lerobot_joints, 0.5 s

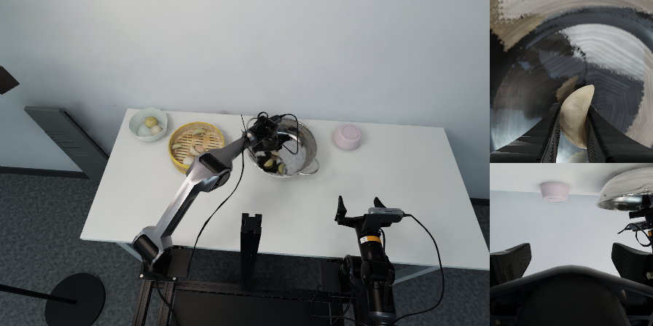R joints -1 2 -1 2 17 -4, 186 -297 187, 97 1 -25, -3 100 -4, 99. L joints -38 146 -128 -2 57 -58, 460 -46 21, 23 -18 -96, 33 -91 25, 20. Camera -188 26 981, 52 3 -86, 8 -100 1
{"right_j1.pos": -1.1, "right_j2.pos": 2.3, "right_j3.pos": -0.7, "right_j4.pos": 1.5, "right_j5.pos": 16.6, "right_j6.pos": -3.8, "right_grip.pos": 100, "left_j1.pos": -38.3, "left_j2.pos": 146.1, "left_j3.pos": -127.6, "left_j4.pos": -2.1, "left_j5.pos": 57.4, "left_j6.pos": -57.7, "left_grip.pos": 20}

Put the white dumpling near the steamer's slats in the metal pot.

{"right_j1.pos": -1.1, "right_j2.pos": 2.3, "right_j3.pos": -0.7, "right_j4.pos": 1.5, "right_j5.pos": 16.6, "right_j6.pos": -3.8, "right_grip.pos": 100, "left_j1.pos": -38.7, "left_j2.pos": 146.3, "left_j3.pos": -129.0, "left_j4.pos": -2.3, "left_j5.pos": 57.9, "left_j6.pos": -57.7, "left_grip.pos": 35}
